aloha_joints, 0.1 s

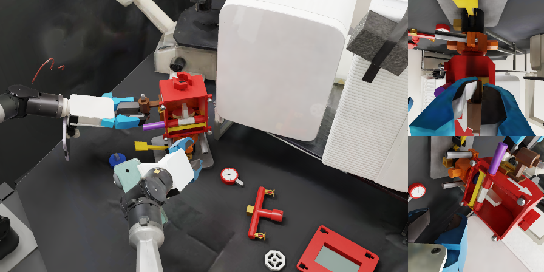R joints 47 67 -50 -38 31 60, 368 -84 207, 78 27 -57, 25 69 68, 39. L joints 13 86 -51 -78 52 61, 423 98 179, 65 -67 -36, 71 70 -2, 11. Camera -191 -482 1119, 53 34 -78, 54 -84 0
[0.235, 1.509, -0.894, -1.368, 0.912, 1.071, 0.08, 0.814, 1.176, -0.867, -0.661, 0.547, 1.056, 0.29]

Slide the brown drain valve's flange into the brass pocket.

[0.233, 1.509, -0.912, -1.335, 0.912, 1.033, 0.00, 0.814, 1.176, -0.867, -0.661, 0.547, 1.056, 0.29]
